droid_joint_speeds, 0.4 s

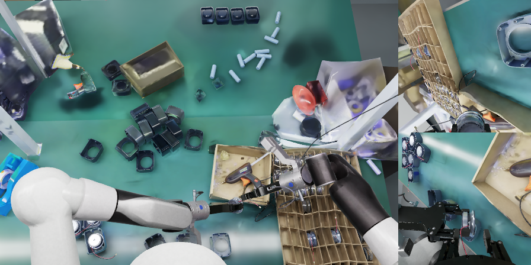R joints -60 107 50 -100 118 64 17, 359 -211 194, -5 64 -77, 32 -72 -62, 39. L joints -107 9 129 -109 9 15 -7, 339 -159 149, 23 -72 -65, 24 69 -68, 45. Camera 76 -25 1269, 43 -3 -90, -3 -100 2

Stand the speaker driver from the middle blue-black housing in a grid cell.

[0.18, 0.06, -0.23, 0.01, 0.02, -0.06, 0.07, 0.42, 0.03, 0.02, -0.02, 0.01, 0.05, -0.02, -0.03, 0.57]
